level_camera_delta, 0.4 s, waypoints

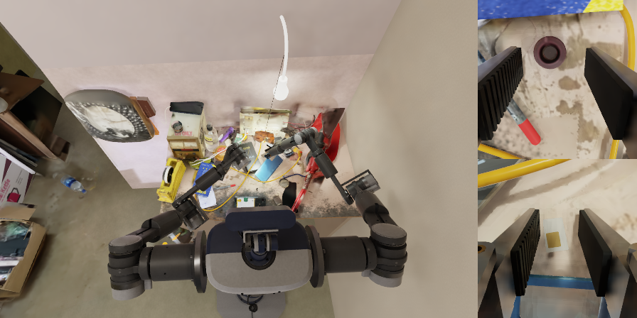R 120 1348 773, -39 88 28, 56 -1 83, 28. L -119 1320 630, -22 97 9, 33 -2 94, 44. Camera 1371, -2 88 48, 100 2 0

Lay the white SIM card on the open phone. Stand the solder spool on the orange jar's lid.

R500504500500499500499 L494520498499500501499
